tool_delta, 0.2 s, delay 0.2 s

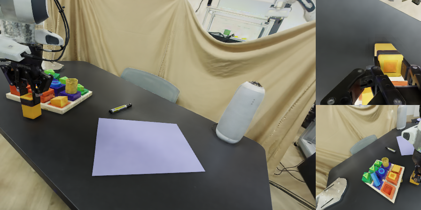R -331 279 447, 2 100 0, -99 2 11, 35. Camera 347, 11 41 90, 97 -25 0

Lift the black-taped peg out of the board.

R495507506498500500528
